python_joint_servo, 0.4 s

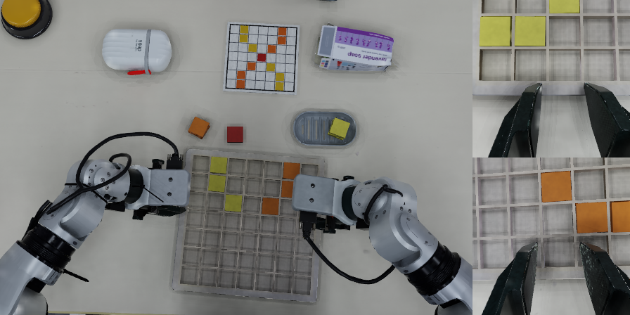R joints -25 -48 29 -26 0 53 67, 216 -91 23, 1 53 -85, 99 -12 -7, 35. L joints -35 58 -41 -5 -12 17 -64, 236 105 18, -6 -58 -81, -100 9 1, 34. Camera 141 3 864, 18 2 -98, -1 -100 -2
right.servo_j([-0.438, -0.830, 0.501, -0.452, -0.007, 0.918, 1.165])
right.gripper.move(0.035)
left.servo_j([-0.611, 1.017, -0.709, -0.089, -0.210, 0.291, -1.126])
left.gripper.move(0.034)

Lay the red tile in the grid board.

right.servo_j([-0.272, -0.910, 0.344, -0.399, 0.042, 0.626, 1.162])
right.gripper.move(0.034)
left.servo_j([-0.961, 0.780, -0.826, 0.065, -0.141, 0.581, -1.197])
